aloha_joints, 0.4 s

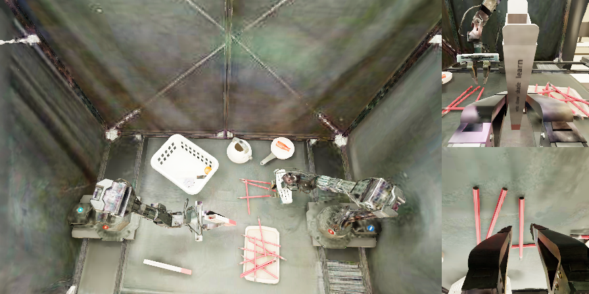R joints -38 -7 54 26 32 114, 130 -217 44, -4 31 -95, -99 -13 0, 21. L joints -8 17 53 -11 -69 4, -20 4 141, 5 -100 -4, -100 -5 -1, 16. Camera -224 2 1234, 44 1 -90, 3 -100 0
[-0.137, 0.292, 0.929, -0.193, -1.200, 0.070, 0.30, -0.662, -0.129, 0.944, 0.447, 0.563, 1.997, 0.40]

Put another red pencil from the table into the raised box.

[-0.137, 0.292, 0.929, -0.193, -1.200, 0.070, 0.00, -0.656, -0.103, 0.978, 0.473, 0.509, 1.966, 0.38]
